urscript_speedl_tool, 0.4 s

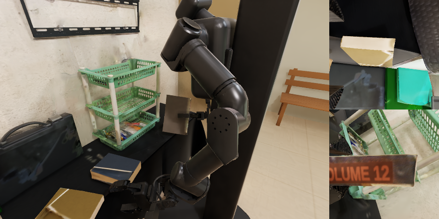R 102 530 966, -97 11 20, 23 45 86, 40. L -204 613 427, -95 30 9, -30 -95 3, 105. Camera 680, 0 45 89, 100 0 0

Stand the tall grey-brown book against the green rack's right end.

speedl(in_tool([0.040, 0.104, 0.010, -0.72, 0.09, -0.79]), a=5) # right
rq_move(255) # right
speedl(in_tool([-0.007, 0.003, 0.000, -0.01, -0.01, -0.01]), a=5) # left
rq_move(0) # left
